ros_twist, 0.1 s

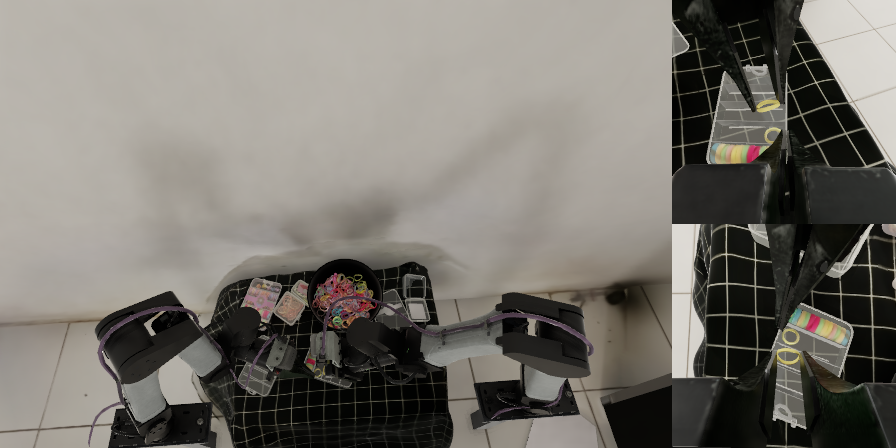R 86 33 41, 0 82 -57, 100 -1 0, 22. L 82 74 26, -34 -91 -24, -94 35 1, 1. Camera -137 14 993, 54 -2 -84, -7 -100 -2

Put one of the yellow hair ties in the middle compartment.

right_twist: {linear: {x: 0.001, y: 0.004, z: 0.000}, angular: {x: 0.00, y: 0.00, z: 0.00}}
right_gripper: {position: 0.011}
left_twist: {linear: {x: 0.000, y: 0.000, z: 0.000}, angular: {x: 0.00, y: 0.00, z: 0.00}}
left_gripper: {position: 0.000}
